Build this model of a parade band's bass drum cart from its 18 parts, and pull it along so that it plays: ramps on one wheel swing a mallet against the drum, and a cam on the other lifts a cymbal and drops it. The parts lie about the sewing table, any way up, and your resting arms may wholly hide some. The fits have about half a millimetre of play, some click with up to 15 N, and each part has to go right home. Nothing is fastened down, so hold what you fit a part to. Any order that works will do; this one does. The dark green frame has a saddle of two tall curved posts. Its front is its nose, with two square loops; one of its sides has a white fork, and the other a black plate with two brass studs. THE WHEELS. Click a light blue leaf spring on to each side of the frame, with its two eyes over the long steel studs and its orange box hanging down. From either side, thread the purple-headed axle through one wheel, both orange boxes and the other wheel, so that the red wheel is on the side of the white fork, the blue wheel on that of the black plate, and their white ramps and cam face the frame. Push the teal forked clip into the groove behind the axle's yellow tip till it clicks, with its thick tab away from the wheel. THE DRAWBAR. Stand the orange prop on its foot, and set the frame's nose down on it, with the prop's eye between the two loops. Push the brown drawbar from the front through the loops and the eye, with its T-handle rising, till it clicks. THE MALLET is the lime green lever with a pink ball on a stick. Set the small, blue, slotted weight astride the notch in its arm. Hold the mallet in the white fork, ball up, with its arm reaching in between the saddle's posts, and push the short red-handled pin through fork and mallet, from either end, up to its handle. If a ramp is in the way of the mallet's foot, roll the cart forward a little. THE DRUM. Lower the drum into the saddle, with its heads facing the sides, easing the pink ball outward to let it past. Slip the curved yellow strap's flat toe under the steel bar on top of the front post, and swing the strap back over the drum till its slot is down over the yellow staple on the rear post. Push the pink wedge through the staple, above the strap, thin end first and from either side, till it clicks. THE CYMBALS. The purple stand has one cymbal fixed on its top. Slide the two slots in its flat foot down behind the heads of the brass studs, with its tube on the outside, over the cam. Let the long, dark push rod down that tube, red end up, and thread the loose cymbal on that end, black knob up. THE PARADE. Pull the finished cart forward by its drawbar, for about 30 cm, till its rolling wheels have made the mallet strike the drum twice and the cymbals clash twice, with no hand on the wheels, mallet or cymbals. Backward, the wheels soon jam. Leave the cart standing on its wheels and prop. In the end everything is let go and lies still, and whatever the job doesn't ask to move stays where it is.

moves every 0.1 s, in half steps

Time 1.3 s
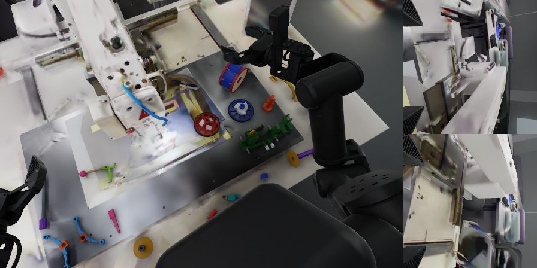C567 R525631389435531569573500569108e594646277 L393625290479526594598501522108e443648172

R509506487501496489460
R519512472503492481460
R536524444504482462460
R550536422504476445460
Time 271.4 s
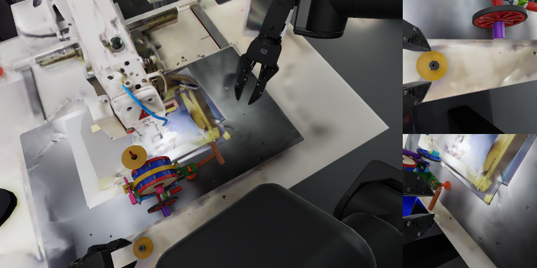C567 R535634331476585454590502457028e604549307 L453682232546586520540500408047e428603137

L505512503499500502488
L513522505500500500491
L517530507
L518532505
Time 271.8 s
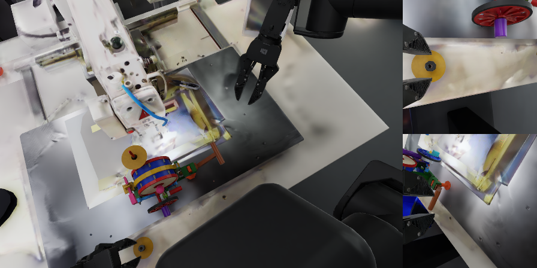C567 R535634331476585454590502457028e604549307 L455686234546587520541500409037e426604139

L517530507
L515526506
L513524505
L508518502
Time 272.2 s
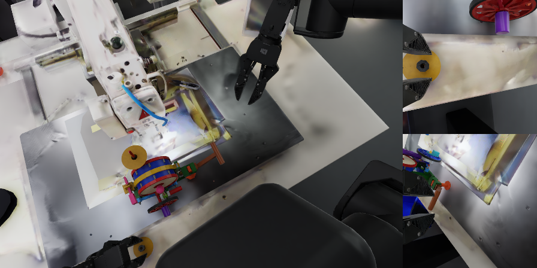C567 R535634331476585454590502457028e604549307 L458691235546587520540500409037e422604142

L506512501
L502506501
hold
L500502500500500500463
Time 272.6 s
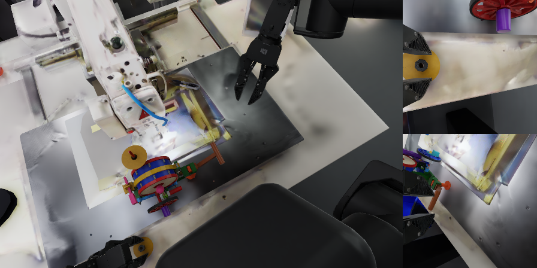C567 R535634331476585454590502457028e604549307 L459693235546587520540500408032e421604143

L500500500500500500463
L500500500500500500473
L500500500500500500482
L500500500500500500482
L500500500500500500482
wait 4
L500488500
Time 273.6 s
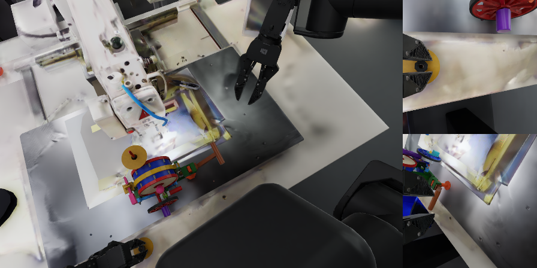C567 R535634331476585454590502457028e604549307 L459693235546587520540500408018e421604143

L500476500
L497446510
L495422518
L486396540501500503490
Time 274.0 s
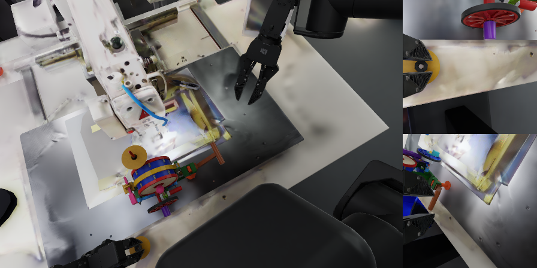C567 R535634331476585454590502457028e604549307 L458681237546587518540498409018e421603144

L479384552500498504490
L472374567500498509490
L470372570498496512490
L467370573499496515490
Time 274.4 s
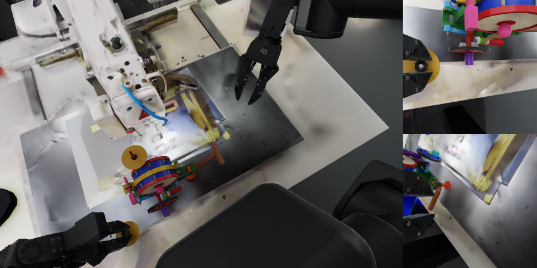C567 R535634331476585454590502457028e604549307 L455657248543589516543495410018e409595157

L465370572501496519490
L458368573505496516490
L458364573505496512490e504334549
L474372577509500505490
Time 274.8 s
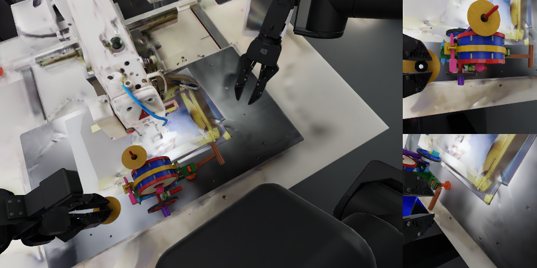C567 R535634331476585454590502457028e604549307 L449631261537591518545499411018e403562172

L494386571509506496490
L531414575507512490490
L560438579506514489490
L567460580500512491490
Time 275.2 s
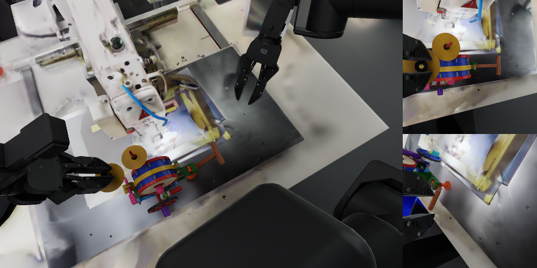C567 R535634331476585454590502457028e604549307 L457615277544588519538501407018e407546184

L561468586501508494490
L536488570
L515502553
L504516527
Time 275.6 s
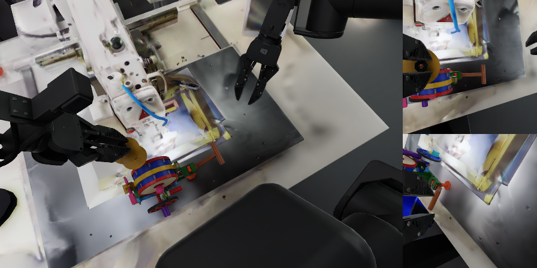C567 R535634331476585454590502457028e604549307 L463612289546587518536501407018e410539198

L503522508
L501516498
L499508497
hold
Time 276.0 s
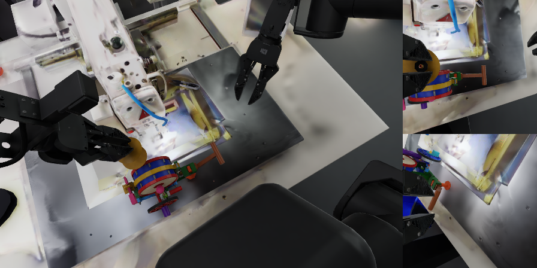C567 R535634331476585454590502457028e604549307 L463615290546587518536501407018e410539200

hold
L500504500
L500508500
L500510500
L500508500
L500510500
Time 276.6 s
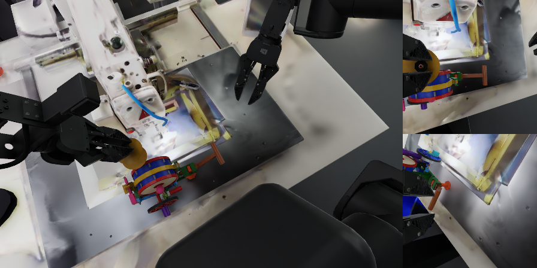C567 R535634331476585454590502457028e604549307 L463616290546587518536500407018e410540200

L500514500
L501516498
L501516498
L500516500
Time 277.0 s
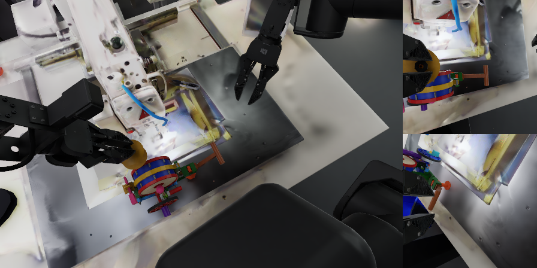C567 R535634331476585454590502457028e604549307 L463619290546587518536501407018e409541201

L500516500
L500518500
L501520498
L501516498
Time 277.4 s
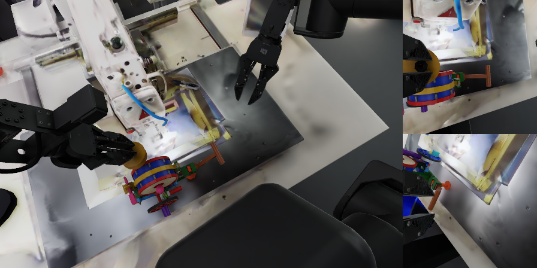C567 R535634331476585454590502457028e604549307 L463622290546587518536501407018e409542202

L501514498
L500514500
L498516499
L498510499
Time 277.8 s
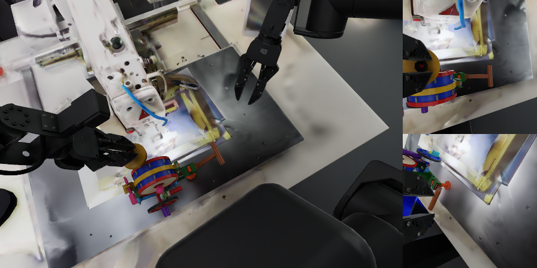C567 R535634331476585454590502457028e604549307 L463625290546587518536500407018e408543202

L501510498
L500512500
L500510500
hold
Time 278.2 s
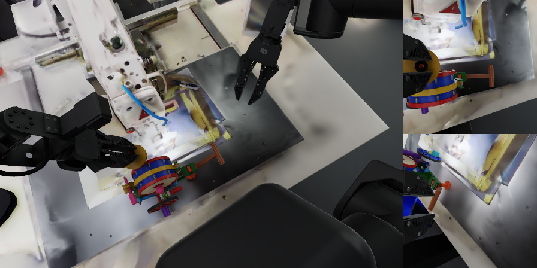C567 R535634331476585454590502457028e604549307 L463627290546587518536500407018e408543203

hold
hold
L500500500499500502514
L500500500499500502510
L500500500499500502508
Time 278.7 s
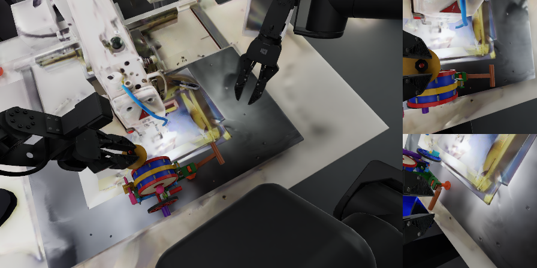C567 R535634331476585454590502457028e604549307 L463627290546587518535500407025e408543203

hold
hold
hold
hold
R490508488505508496515 L495490497
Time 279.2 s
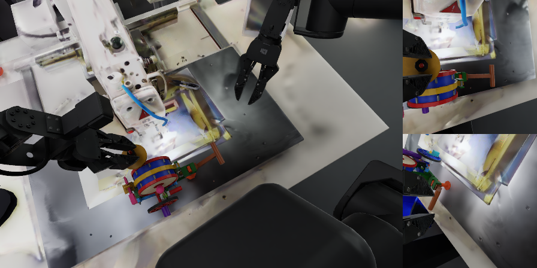C567 R534634331476586455590501455029e604548306 L463627290546587517535500406027e408543203

R481514476508516493515 L491480495
R466522448515526485511 L473466491
R452532432520536479500 L460458486
R445536415525540474500 L435480478
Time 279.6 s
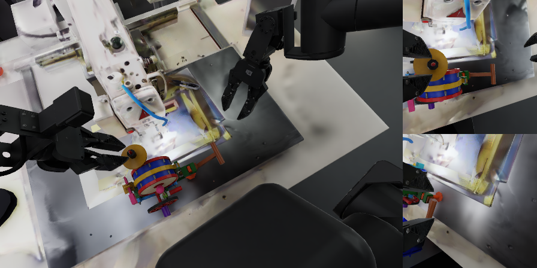C567 R525640321476593471576499435041e600538301 L457621287545587517535500406027e407544197

R447540412525544473500 L418506467498496499500
R449540408524540472500 L402536454495494497500
R449542412524540472500 L395550450496496498500
R456546428519530476500e345464478 L395554450496494498500
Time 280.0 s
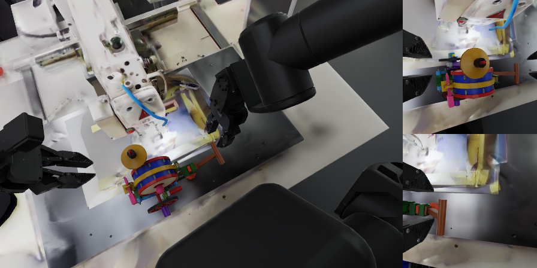C567 R513648305487599493550500413041e576524296 L437627278545588516537498407027e403554185

R465548441515520481500e367490487 L401552453496494498500
R482540470508512489500 L428538465
R492528485 L452528475
R499514497 L477512488
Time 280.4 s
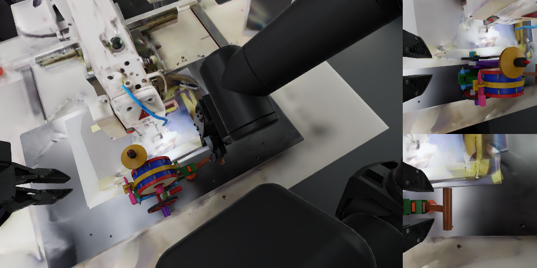C567 R510655299494600499543502410041e561524295 L424634272545588516539497408027e401563177

R499506497e502510513 L493506496
Re506508510 L501500498
hold
hold
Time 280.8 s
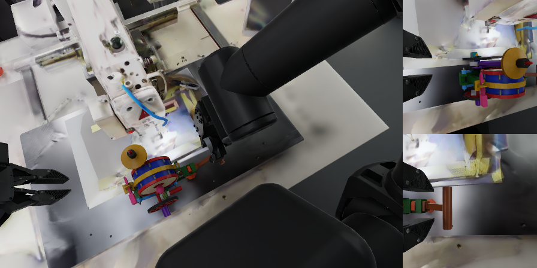C567 R510655299494600499543502410041e561525296 L423634272545588516539497408027e401564177

hold
hold
R500508500502500501489
R502514501502500501489
R504528497501502498491
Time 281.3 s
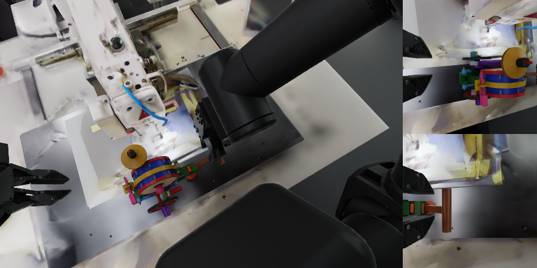C567 R510657300493600501543503410033e560526298 L423634272545588516539497408027e401564177

R504538497503502499500e489534530
R504542497e492540537
R501540494
R500534496
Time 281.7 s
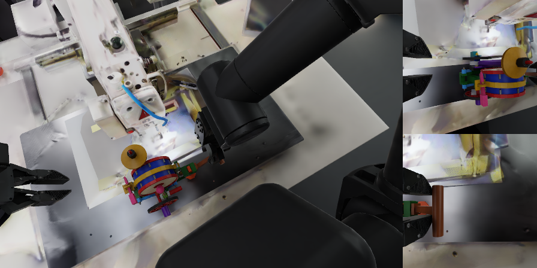C567 R510664300493600502542505409031e558532302 L423634272545588516539497408027e401564177

R499530497
R501524498e497530523
R501516498e504528522
R500508496
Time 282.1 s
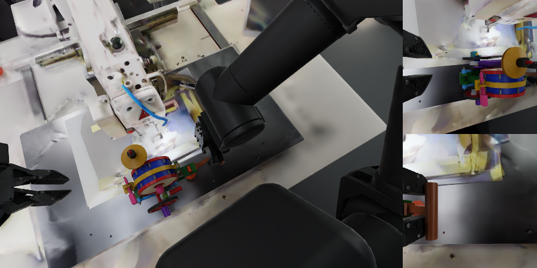C567 R510669300494600502542504409031e557536306 L423634272545588516539497408027e401564177

hold
R500500500501500498469
R500500500501500498469
R498500499500500500479
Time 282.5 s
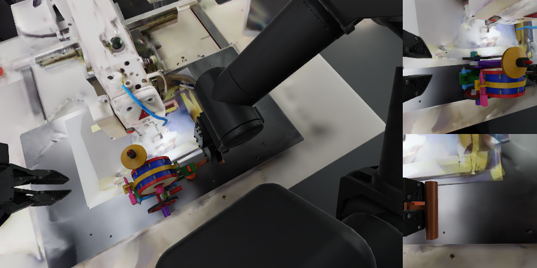C567 R510669299494600502542504409012e557537306 L423634272545588516539497408027e401564177

R500500500500500500489
R500500500500500500489
R500500500500500500489
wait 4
R505498503501500498506
R512496506
R524492515503498495500
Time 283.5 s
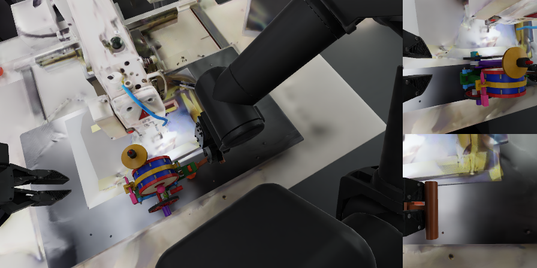C567 R511669300495600502543504410012e558537306 L423634272545588516539497408027e401564177

R535490520503498495500
R542492524e541502508
R543496525501498498500e551504511
R543498525
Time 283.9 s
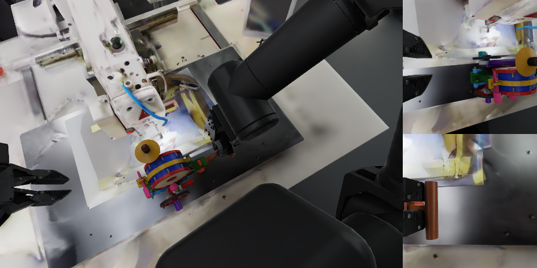C567 R519668305497600503545504411012e565536307 L423634272545588516539497408027e401564177

R542498524
R543498525500498500500
R543498525
R543498525
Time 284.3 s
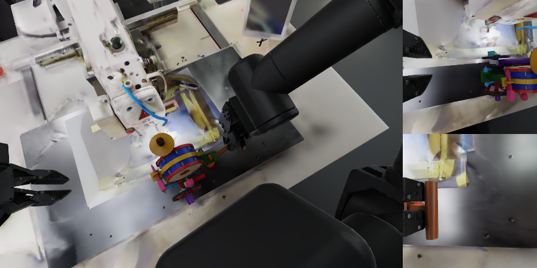C567 R528668310497600504546504412012e575537308 L423634272545588516539497408027e401564177

R542498524
R542498524500500500500
R542498524
R544498523
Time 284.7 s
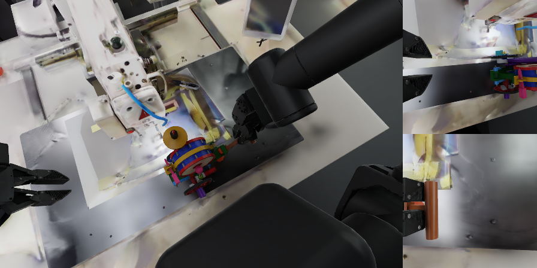C567 R536668315497600504547505412012e584537307 L423634272545588516539497408027e401564177

R544498523500500500500
R542498524
R542498524497500501500
R544498523
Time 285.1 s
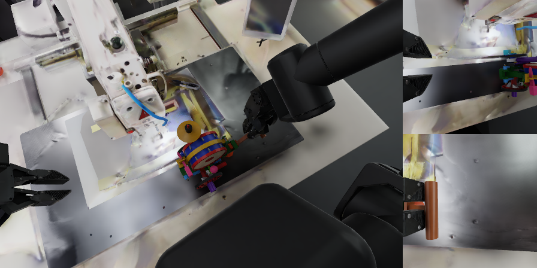C567 R544668320497600503548504412012e593538305 L423634272545588516539497408027e401564177

R543498525e534494482
R543498525e530492482
R544496528503500499500
R544498528
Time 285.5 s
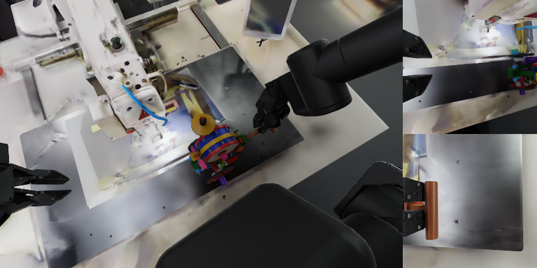C567 R553668325497600503549504413012e599537302 L423634272545588516539497408027e401564177

R542498524
R543498525
R545498526
R545498526
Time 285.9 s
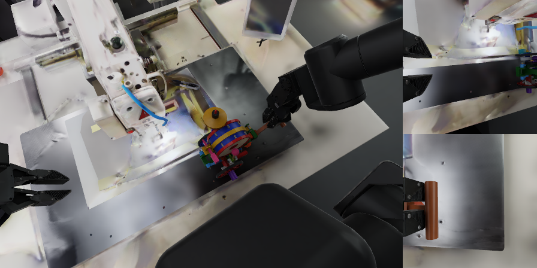C567 R560668329497600503549504413012e604537299 L423634272545588516539497408027e401564177

R545498526
R543496525
R545496526
R545498526
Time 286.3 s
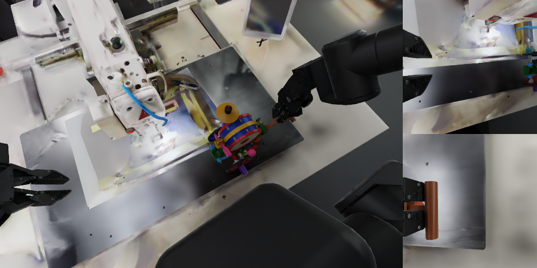C567 R570668334497600503549504413012e609537296 L423634272545588516539497408027e401564177

R545500526499504502500
R543502522
R541504521498502504500
R528506515
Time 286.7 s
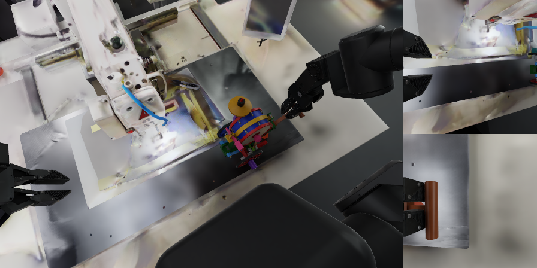C567 R578669338495600502548504412012e613539294 L423634272545588516539497408027e401564177

R520506513498502504500
R512502506
R511502506
R507500504
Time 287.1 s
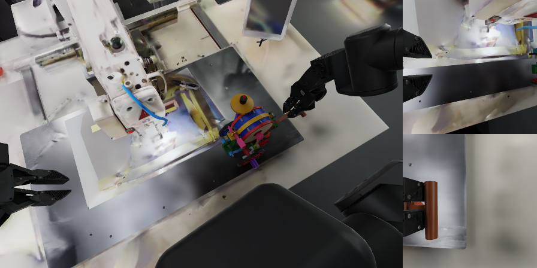C567 R579669339494600501548504412012e614540293 L423634272545588516539497408027e401564177

R505500503
R505500503
R505500503
R505500503
R504500502
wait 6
R502502501500500500520
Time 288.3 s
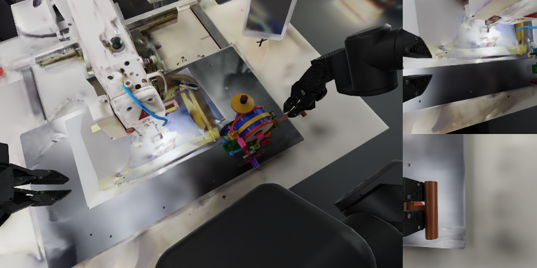C567 R580669339494600501547504412012e614540293 L423634272545588516539497408027e401564177

R502502501500500500520
R496500498500500500516
R495500497499500502506
R495500497
